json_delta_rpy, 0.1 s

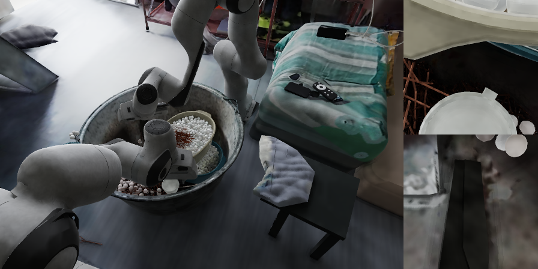R 279 -131 195, 42 -27 -86, 68 73 10, 58. L 7 95 221, -2 0 -100, -89 -46 2, 78. Camera -321 485 1065, 29 -57 -77, -89 -46 0

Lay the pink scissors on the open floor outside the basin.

{"right": {"position": {"x": 1.1, "y": -0.5, "z": -3.2}, "grip": 0.77}, "left": {"position": {"x": 0.1, "y": -0.3, "z": -2.8}}}
